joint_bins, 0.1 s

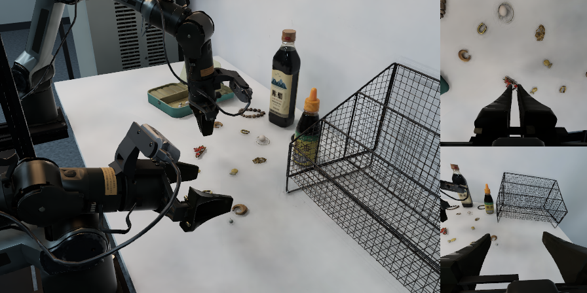R joints -3 -2 4 4 19 -13, 181 -296 150, 95 -1 -30, 3 -99 13, 100. L joints -46 122 -97 2 64 -36, 314 -14 71, 7 0 -100, -20 -98 -1, 8. Camera -8 -715 507, 38 76 -53, 89 -45 0

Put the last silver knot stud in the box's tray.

128 128 128 128 128 128 255 134 123 137 127 123 132 10
